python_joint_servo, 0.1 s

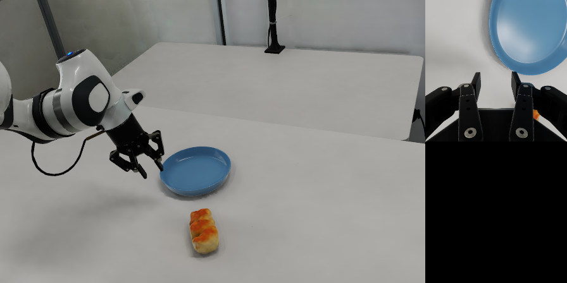R joints 7 7 -1 -121 -21 136 -17, 600 25 96, 18 -22 -96, 59 -75 29, 44. Camera -12 -619 736, 67 49 -55, 51 -85 -13
arm.servo_j([0.130, 0.124, -0.014, -2.117, -0.369, 2.381, -0.298])
arm.gripper.move(0.044)

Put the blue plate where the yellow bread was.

arm.servo_j([0.199, 0.233, -0.007, -1.998, -0.496, 2.357, -0.123])
arm.gripper.move(0.036)
